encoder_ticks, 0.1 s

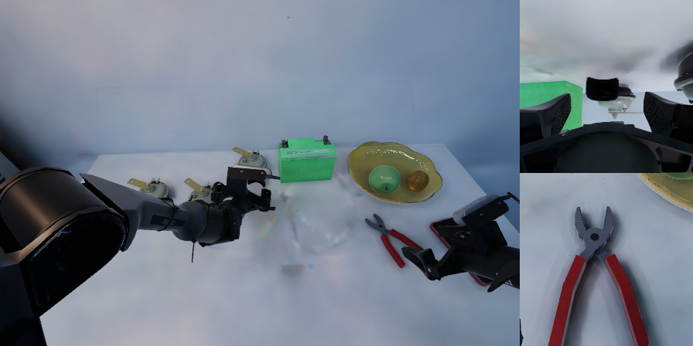R joints -37 77 -14 -91 -38 40, 254 -309 75, 67 26 -70, 41 -91 6, 91. L joints -37 117 -53 -40 -32 21, 430 64 51, 82 -19 -55, 22 98 -1, 86. Camera 12 24 548, 70 1 -72, -2 -100 -4
1623,2926,1890,1015,1610,2502,91,1629,3378,1443,1589,1680,2286,86

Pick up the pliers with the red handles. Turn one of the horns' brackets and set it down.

1619,2950,1882,997,1599,2510,90,1633,3398,1413,1592,1688,2294,86
